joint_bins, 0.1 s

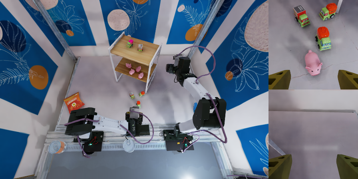R joints 0 85 61 -6 0 0, 456 -306 212, 86 1 -51, 1 -100 0, 57. L joints -89 102 58 -36 -54 -79, 138 -12 81, 80 -9 -59, -10 -100 1, 59. Camera -110 -12 850, 50 0 -87, -2 -100 -1

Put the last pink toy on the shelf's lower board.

128 128 128 128 128 128 157 133 135 125 141 126 131 164
